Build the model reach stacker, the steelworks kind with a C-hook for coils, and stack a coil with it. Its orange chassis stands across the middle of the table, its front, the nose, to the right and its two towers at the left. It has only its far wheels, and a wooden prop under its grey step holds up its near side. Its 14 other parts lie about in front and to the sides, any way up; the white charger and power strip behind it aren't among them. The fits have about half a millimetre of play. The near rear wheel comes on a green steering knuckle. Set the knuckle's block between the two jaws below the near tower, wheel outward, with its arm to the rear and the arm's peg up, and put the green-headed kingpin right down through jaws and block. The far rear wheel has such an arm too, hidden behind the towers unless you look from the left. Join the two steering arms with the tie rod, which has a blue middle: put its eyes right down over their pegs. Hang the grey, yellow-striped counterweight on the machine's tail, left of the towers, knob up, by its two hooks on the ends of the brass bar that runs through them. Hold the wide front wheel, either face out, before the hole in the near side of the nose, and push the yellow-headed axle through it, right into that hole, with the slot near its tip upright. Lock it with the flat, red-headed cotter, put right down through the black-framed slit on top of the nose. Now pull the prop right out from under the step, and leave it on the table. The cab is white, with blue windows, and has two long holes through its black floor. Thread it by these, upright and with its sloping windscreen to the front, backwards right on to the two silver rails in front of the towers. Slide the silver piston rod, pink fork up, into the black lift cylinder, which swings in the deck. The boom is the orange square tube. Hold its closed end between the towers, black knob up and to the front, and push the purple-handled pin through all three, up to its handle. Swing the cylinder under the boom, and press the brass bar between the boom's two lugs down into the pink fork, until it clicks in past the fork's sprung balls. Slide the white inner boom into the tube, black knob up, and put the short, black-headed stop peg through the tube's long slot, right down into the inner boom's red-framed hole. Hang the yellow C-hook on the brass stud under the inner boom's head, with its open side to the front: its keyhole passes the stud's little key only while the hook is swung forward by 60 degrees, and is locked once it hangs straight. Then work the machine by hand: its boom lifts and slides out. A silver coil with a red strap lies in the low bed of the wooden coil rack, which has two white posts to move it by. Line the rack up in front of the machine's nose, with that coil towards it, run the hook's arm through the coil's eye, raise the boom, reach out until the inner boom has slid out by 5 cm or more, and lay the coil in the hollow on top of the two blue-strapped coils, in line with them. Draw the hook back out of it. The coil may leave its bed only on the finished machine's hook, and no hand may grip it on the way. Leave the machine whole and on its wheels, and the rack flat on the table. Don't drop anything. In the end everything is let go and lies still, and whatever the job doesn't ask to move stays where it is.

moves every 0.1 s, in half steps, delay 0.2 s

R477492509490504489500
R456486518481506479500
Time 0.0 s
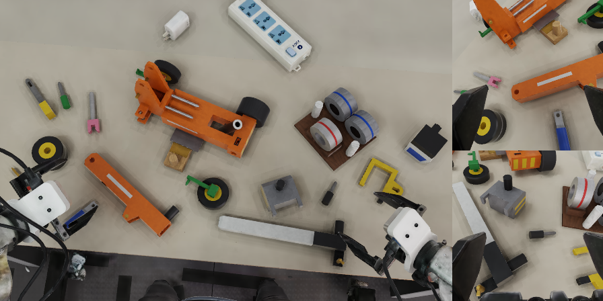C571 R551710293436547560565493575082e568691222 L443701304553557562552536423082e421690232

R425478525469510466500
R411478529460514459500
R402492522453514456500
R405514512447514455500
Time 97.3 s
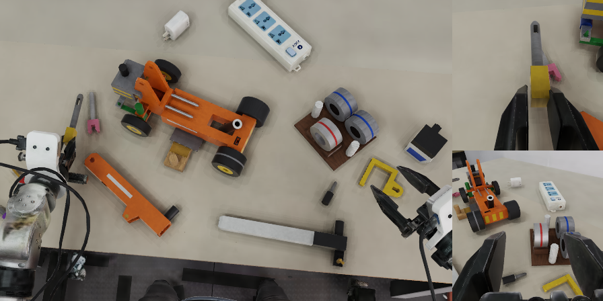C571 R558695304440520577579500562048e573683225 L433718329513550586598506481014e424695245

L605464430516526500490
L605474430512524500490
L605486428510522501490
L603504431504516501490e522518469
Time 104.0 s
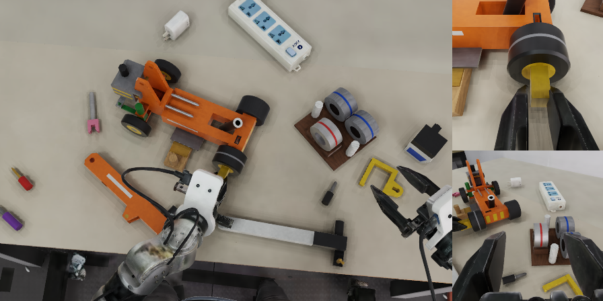C571 R558695304440520577579500562048e573683225 L497726315536551578591501458014e449711249

L500502502500500502512
L500500500500500500509
L502496500
L502496500
hold
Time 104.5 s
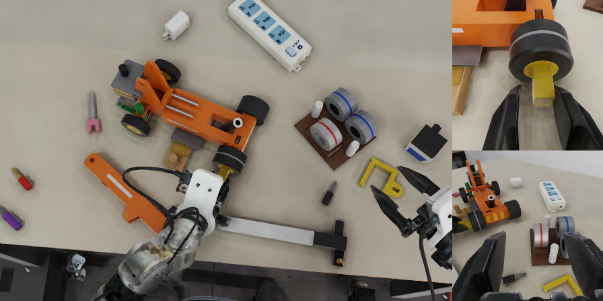C571 R558695304440520577579500562048e573683225 L497726315535552578591502458024e449711249

L497492492
L494488485
L489486477
L485486478500498502500
L481482479500496502500
L477482479501494504500
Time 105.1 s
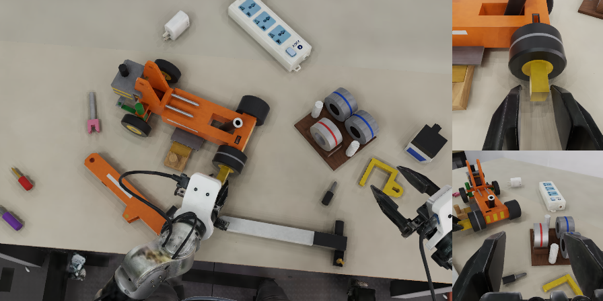C571 R558695304440520577579500562048e573683225 L496724313535551578591501458024e448712248

L456472474503488508500
L439466466506482511500
L408466467508472517500
L387472470511462521500
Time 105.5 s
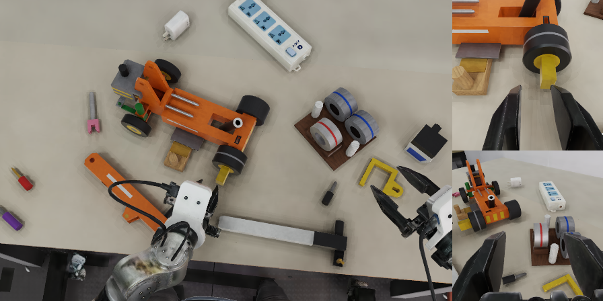C571 R558695304440520577579500562048e573683225 L490719309529550581593505464024e447711244

L375476475511456523500
L372476478513454522500
L376478483512452510500
L380484483510448499500
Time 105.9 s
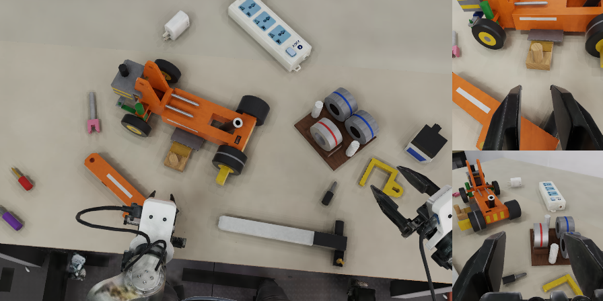C571 R558695304440520577579500562048e573683225 L470715304502547588597521487024e440709235

L378494495507440489505
L369498505505438489505
L366516511499436480507e501498492
L366530511494434475505e501502504
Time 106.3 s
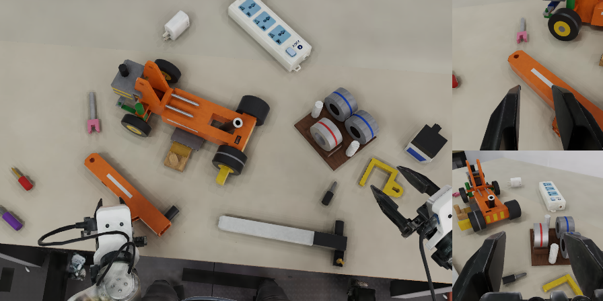C571 R558695304440520577579500562048e573683225 L449713302474544586596521518027e431702229

L370534512494434471507
L374536512493434469505
L398532507492448473500
L421526501493460481500
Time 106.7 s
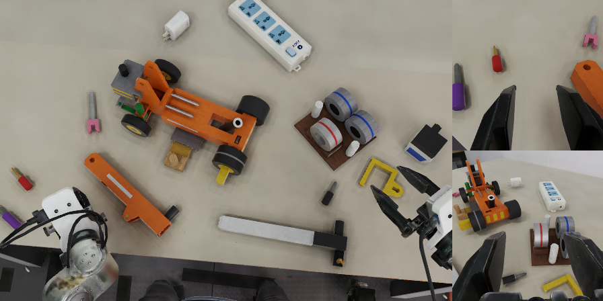C571 R558695304440520577579500562048e573683225 L428717305451551571585507553035e432703230

L453516497495478491500
L473508496497488496500
L487504494
L489500495
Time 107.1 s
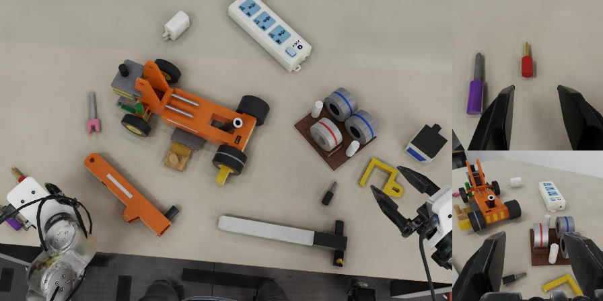C571 R558695304440520577579500562048e573683225 L417721306444558559573500569036e433705235

L489500495
L489500495
L492500497
L495500497
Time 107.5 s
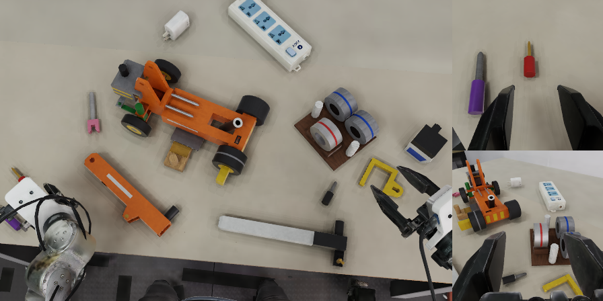C571 R558695304440520577579500562048e573683225 L416721306444559558572500569036e433705235

hold
hold
hold
hold
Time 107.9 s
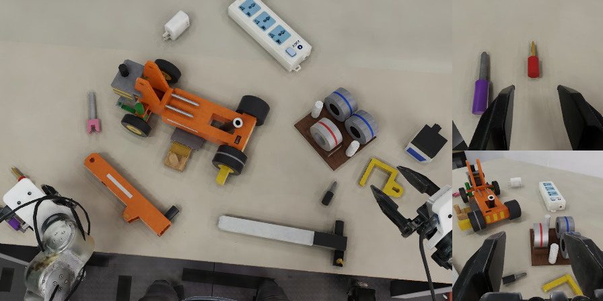C571 R558695304440520577579500562048e573683225 L416721305443559558571500570036e433705234

L502500498502500502500
L501500494504500501500
L503500495
hold
hold
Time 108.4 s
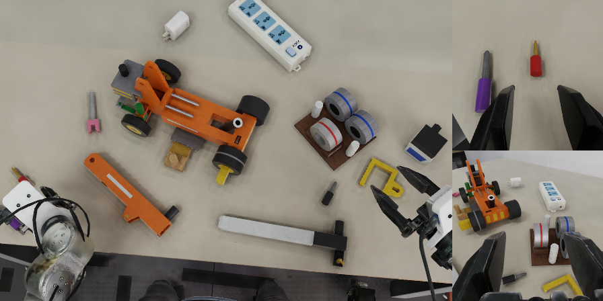C571 R558695304440520577579500562048e573683225 L415721305443558558571500571036e433704234

hold
hold
hold
hold
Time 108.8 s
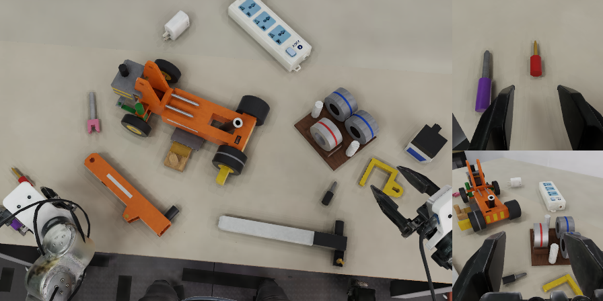C571 R558695304440520577579500562048e573683225 L416721304443558558571500570036e433705233

hold
L490514514
L479526523
L473534524
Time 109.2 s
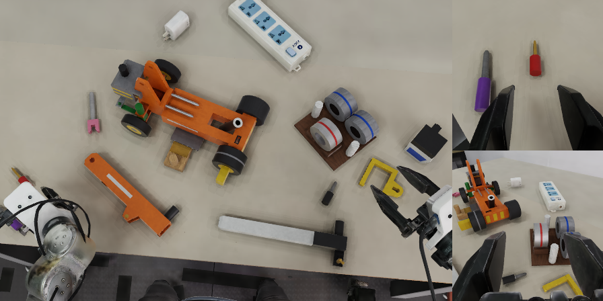C571 R558695304440520577579500562048e573683225 L416721305443558558571499570036e433705233

L475528520500500500500
L480522517
L482518515
L484512512
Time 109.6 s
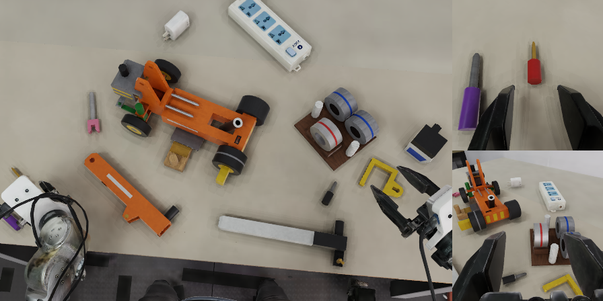C571 R558695304440520577579500562048e573683225 L412727309444558559571498570036e434705236

L485510510
L487508510
L488508512
L488508512
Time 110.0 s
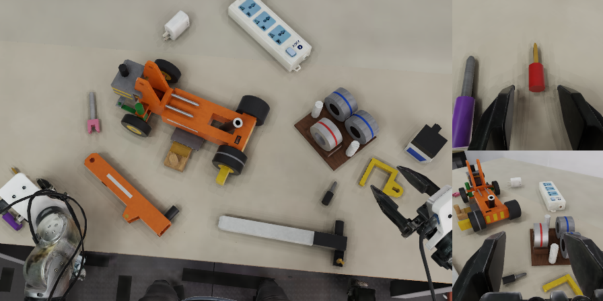C571 R558695304440520577579500562048e573683225 L410729311444558559572498570036e434705237

L489504510
L491502505
L494498503
L496496503500500502464
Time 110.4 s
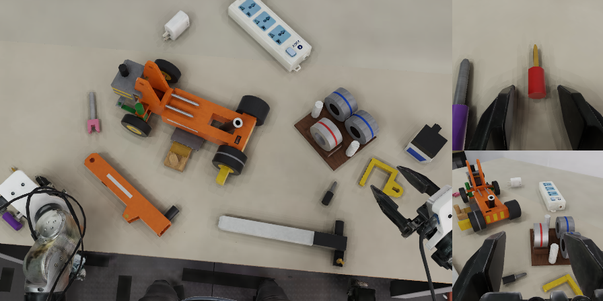C571 R558695304440520577579500562048e573683225 L409731312444558559571498570036e434705238

L496496503502500502464
L496496503502500502478
L496496501502500502488
L498500498500500500488
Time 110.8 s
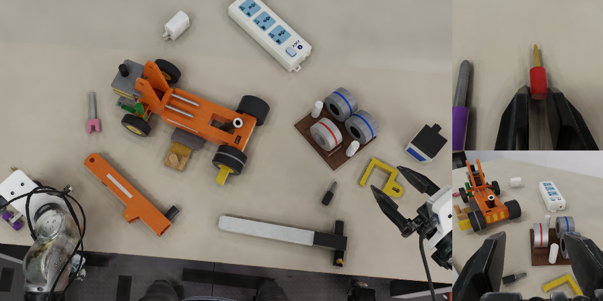C571 R558695304440520577579500562048e573683225 L409731312444558559572498570013e433705238

L498500500500500500488
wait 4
L500484500
L500468500
L512438514509508507490
L525418531520516511490
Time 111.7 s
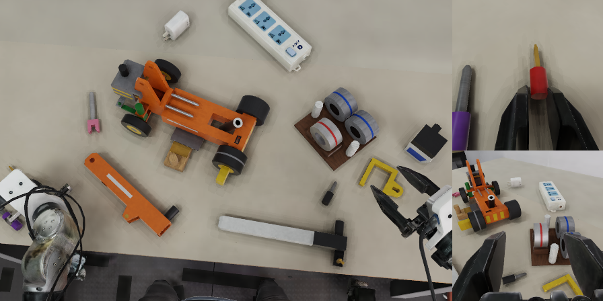C571 R558695304440520577579500562048e573683225 L408729313443557559572499570013e433705239

L543402546529526522490
L556396555534532527490
L576400554537540535490
L592406549536546537490
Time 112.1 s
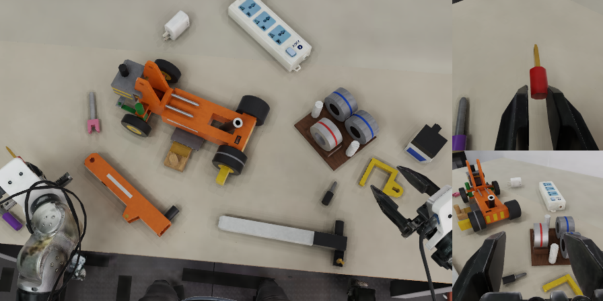C571 R558695304440520577579500562048e573683225 L412715318445544571578498562013e431703240

L605414544534548542490
L613418540532550542490
L616422536532550542490
L616422534531550544490
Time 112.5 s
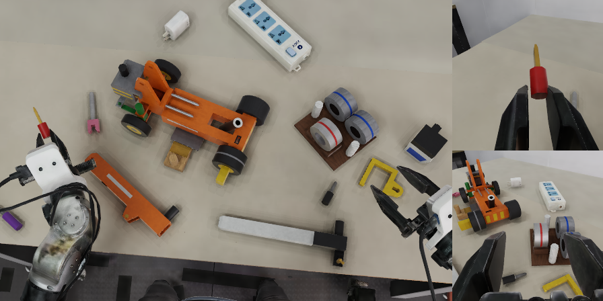C571 R558695304440520577579500562048e573683225 L428699327461517591592507539013e429701243

L616424534532548542490
L614426534530548542490e503486550
L609434531529548544490
L605440527529546546490
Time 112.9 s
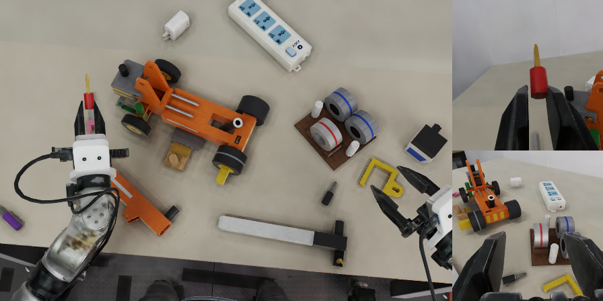C571 R558695304440520577579500562048e573683225 L449685333491492599596526511013e427698250

L602450522527546549490
L597460516525546551490
L590476509524544555490
L583484504522542555490
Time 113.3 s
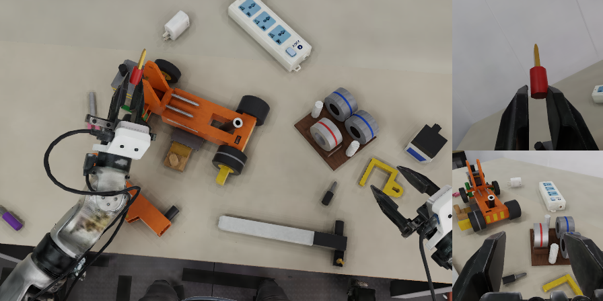C571 R558695304440520577579500562048e573683225 L468674338525477594585552490013e428694259

L578496497520540558490
L572502492521538560490
L565510487521536560490
L561514485519534562490
